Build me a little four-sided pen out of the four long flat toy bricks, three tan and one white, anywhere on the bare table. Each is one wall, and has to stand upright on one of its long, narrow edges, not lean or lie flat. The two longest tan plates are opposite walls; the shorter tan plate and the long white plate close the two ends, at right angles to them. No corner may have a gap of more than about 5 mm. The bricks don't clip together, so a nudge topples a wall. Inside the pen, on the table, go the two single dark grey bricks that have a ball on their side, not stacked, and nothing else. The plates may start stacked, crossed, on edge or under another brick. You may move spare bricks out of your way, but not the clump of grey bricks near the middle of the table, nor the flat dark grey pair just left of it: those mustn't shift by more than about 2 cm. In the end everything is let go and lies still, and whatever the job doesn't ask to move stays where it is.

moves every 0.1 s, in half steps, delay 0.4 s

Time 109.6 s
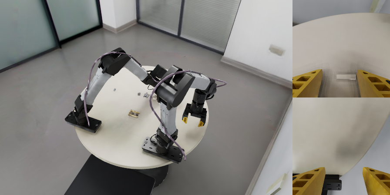C544 R560703409493598482594501467056 L547714468580554474470500405053

L495504491499498501495
L494508490
L491514490497496505500
L485522492495496507500
L483528493495496510500
L482530495495494510500
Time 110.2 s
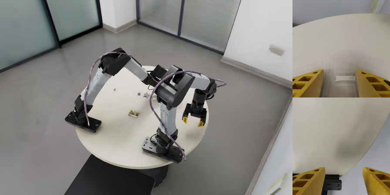C544 R560703409493598482594501467056 L548714468581553474469501405048

L482534495495494510500
L482534495495494510500
L482534498495494510500
L483528499495494510500
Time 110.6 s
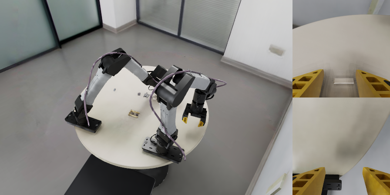C544 R560703409493598482594501467056 L548714467581553474468501405048

L483526499497494508500
L483524499497494508500
L483524499497494508500
L487518501497496505500
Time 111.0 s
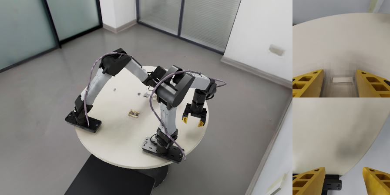C544 R560703409493598482594501467056 L548715466580554473468500405048

L494510502
L497506503
L497504503
hold
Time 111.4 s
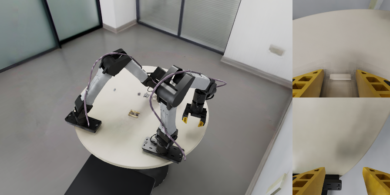C544 R560703409493598482594501467056 L546717466579555474469498405048

hold
hold
L499502501500498500495
L499502501500498500495
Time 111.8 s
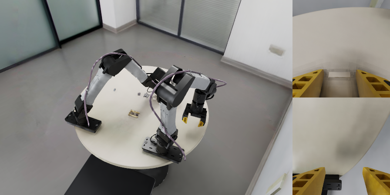C544 R560703409493598482594501467056 L546718466579556474470498405048

L499502501500500503492
L499500501500500503492
L499500501499500501492
L500500500499500501492
L499500499499500501492
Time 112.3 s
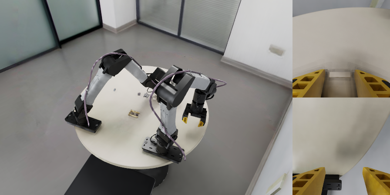C544 R560703409493598482594501467056 L546718466579555474470498404043

L499500499500500500492
L500500500500500500492
L500500500500500500495
L499500499500500500506
